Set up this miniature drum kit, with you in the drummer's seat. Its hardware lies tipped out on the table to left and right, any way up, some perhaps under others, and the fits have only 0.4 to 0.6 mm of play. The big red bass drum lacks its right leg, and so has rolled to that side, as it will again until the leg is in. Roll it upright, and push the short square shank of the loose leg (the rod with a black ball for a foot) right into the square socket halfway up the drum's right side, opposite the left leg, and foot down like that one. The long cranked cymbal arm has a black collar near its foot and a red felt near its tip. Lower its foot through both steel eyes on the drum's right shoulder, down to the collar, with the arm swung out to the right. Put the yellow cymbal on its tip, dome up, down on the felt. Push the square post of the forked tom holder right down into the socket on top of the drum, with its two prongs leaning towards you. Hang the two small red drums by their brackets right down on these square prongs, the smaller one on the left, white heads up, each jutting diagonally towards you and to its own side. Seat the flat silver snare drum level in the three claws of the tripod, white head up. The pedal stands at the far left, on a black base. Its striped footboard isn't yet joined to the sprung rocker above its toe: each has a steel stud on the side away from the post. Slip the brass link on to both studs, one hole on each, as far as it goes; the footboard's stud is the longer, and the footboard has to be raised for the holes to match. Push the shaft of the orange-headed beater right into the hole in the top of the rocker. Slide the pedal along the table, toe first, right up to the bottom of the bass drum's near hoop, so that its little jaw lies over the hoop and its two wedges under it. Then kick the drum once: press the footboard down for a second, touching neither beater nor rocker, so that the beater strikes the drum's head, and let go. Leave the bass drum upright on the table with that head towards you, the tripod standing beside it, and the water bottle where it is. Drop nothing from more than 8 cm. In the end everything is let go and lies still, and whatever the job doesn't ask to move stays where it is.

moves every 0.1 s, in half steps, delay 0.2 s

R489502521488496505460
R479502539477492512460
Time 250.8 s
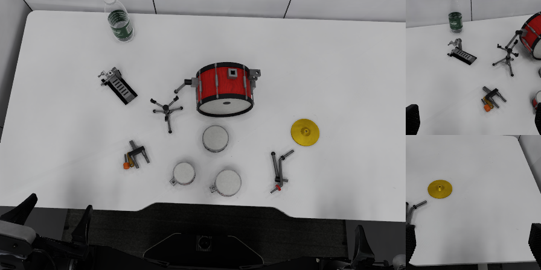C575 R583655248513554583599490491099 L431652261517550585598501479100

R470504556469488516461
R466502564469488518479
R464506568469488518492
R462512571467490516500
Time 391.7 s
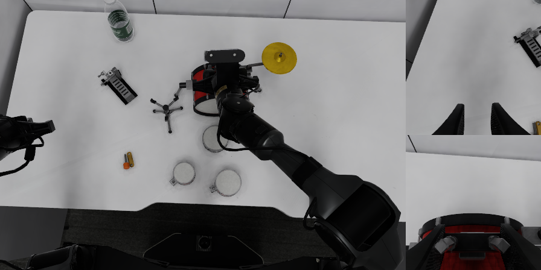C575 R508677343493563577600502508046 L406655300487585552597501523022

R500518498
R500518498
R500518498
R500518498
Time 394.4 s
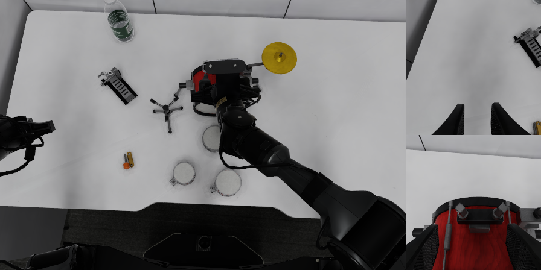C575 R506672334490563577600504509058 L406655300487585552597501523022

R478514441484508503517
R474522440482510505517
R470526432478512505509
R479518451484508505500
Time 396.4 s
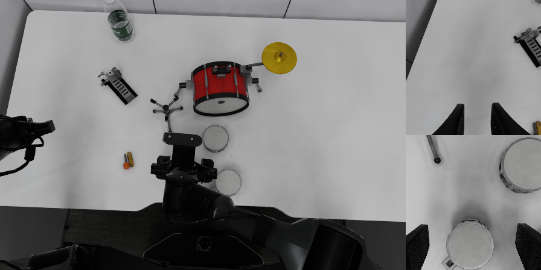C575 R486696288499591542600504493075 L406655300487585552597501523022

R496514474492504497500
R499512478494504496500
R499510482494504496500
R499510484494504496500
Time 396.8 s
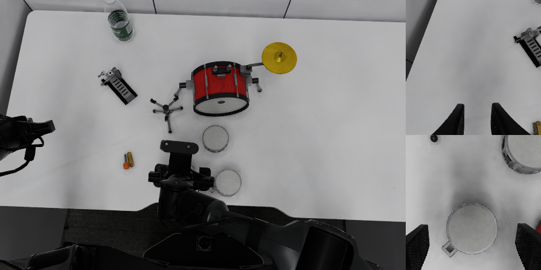C575 R484699284501593538600502492075 L406655300487585552597501523022

R499510484494504496500
R499510482496502496500
R499506486
R501502492
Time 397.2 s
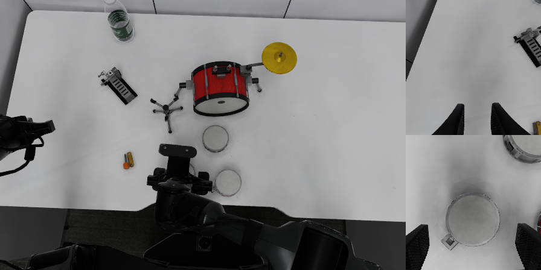C575 R484701281502594535600501491075 L406655300487585552597501523022

R504500498
R504500498
R504500498
R504500498
hold
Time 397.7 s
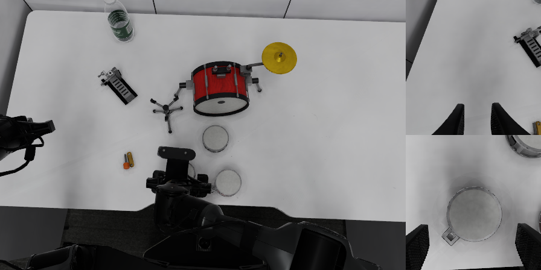C575 R484702280502594535600501491075 L406655300487585552597501523022

hold
hold
hold
R500516506
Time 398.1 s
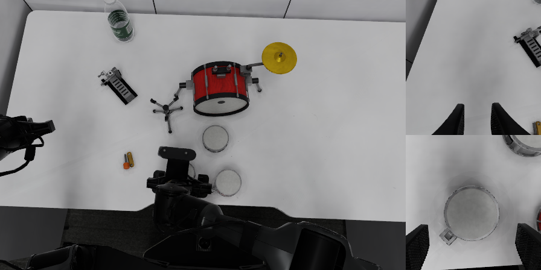C575 R484702280504594535600500491075 L406655300487585552597501523022

R503530512
R501540516
R501542518
R501532518
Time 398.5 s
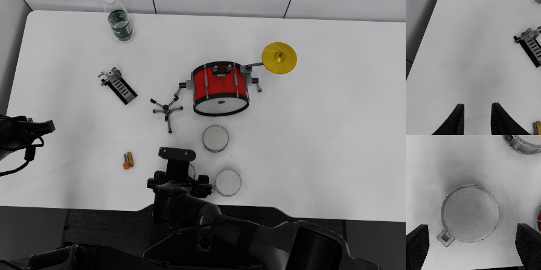C575 R484704280505594534599499490075 L406655300487585552597501523022

R501526516500500502500
R501522516
R501522516
R501520514
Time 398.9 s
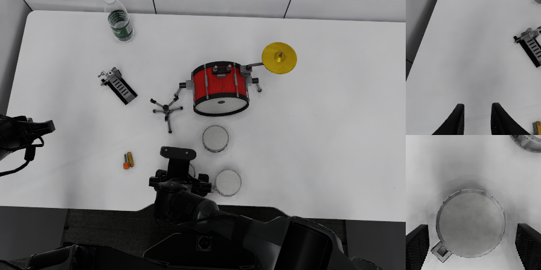C575 R484709281505594533599498490075 L406655300487585552597501523022

R501518514
R501518514
R501520514
R503516512
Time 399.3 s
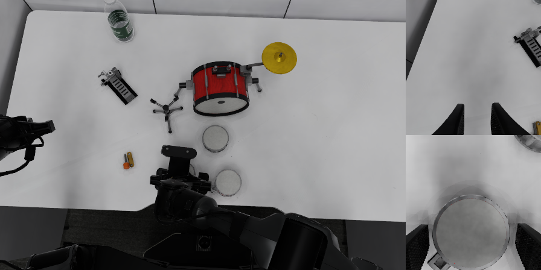C575 R484712282505594533599499489075 L406655300487585552597501523022

R503510510
R503504508
R503502508
R502504506
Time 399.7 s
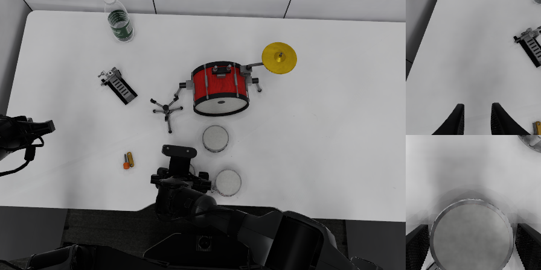C575 R484714283505594533599499489075 L406655300487585552597501523022

R500502506
hold
hold
hold
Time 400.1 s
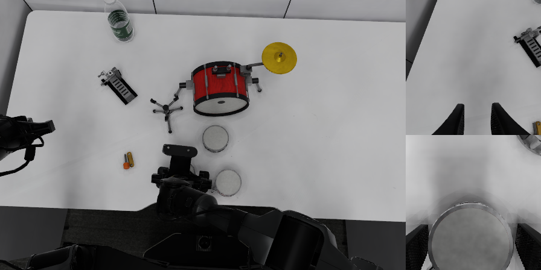C575 R485714284504594533599499490075 L406655300487585552597501523022

hold
R500500500500500500460
R502500500500500500460
R502500500500500500460
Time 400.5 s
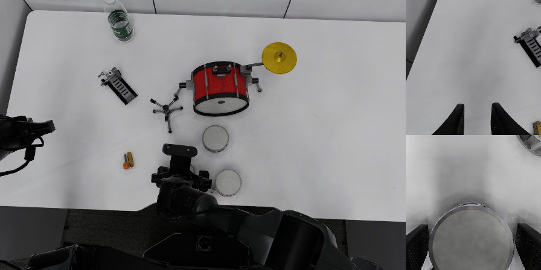C575 R484714284504594534599500490068 L406655300487585552597501523022

R502500500500500500460
R502500500500500500460
R502500500500500500460
hold
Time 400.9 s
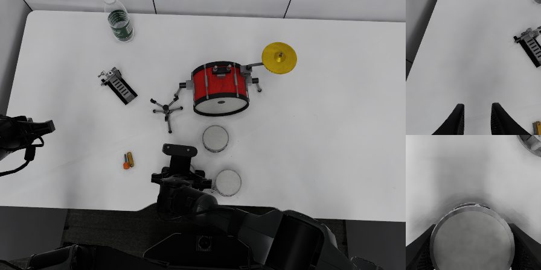C575 R484714284504594534599500490055 L406655300487585552597501523022

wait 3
R502484498498496498490
R504468496496490496490
R504460496494478494490
R506458498492470493490
R506462498490464493490
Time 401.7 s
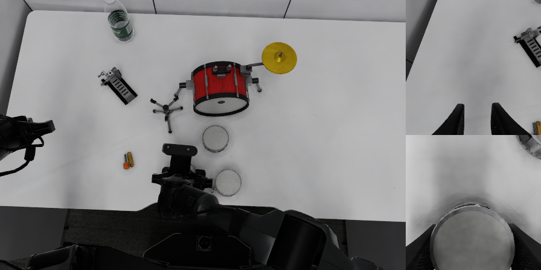C575 R485713284504594533600498493055 L406655300487585552597501523022

R508468497488460493490
R506470498488456493490
R506470496488456493490
R504474496488454495490
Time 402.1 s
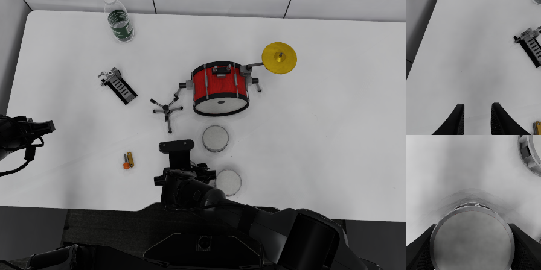C575 R487709284502596527599494514055 L406655300487585552597501523022

R502476496486454497490
R500482496488454497490
R498488496488454499490
R492490499488454501490
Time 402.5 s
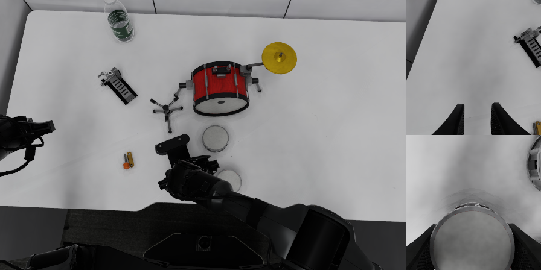C575 R489707284500598520592492539055 L406655300487585552597501523022

R490492499488454501490
R488492501490454503490
R486494501490454505490
R486498501490452505490
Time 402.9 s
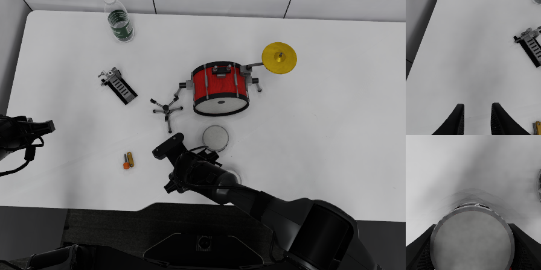C575 R489707284497599513579494561055 L406655300487585552597501523022

R486498503490452507490
R484496503493452508490
R482496503493454508490
R482494503493454510490
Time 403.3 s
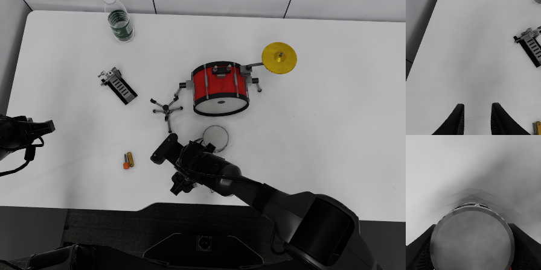C575 R490708284494600506560499580055 L406655300487585552597501523022

R482494503493454510490
R480492505495452512490
R480492505497452514490
R482492505497452514490
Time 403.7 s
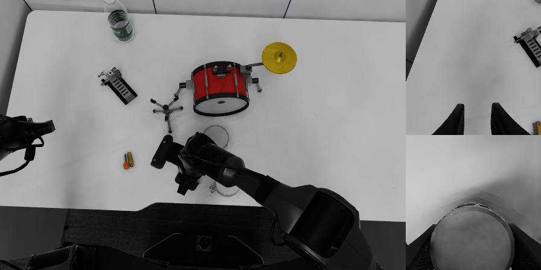C575 R489709285489599500538504592055 L406655300487585552597501523022

R480492507499454516490
R481492509499454516490
R479490509501454518490
R479488509501454518490
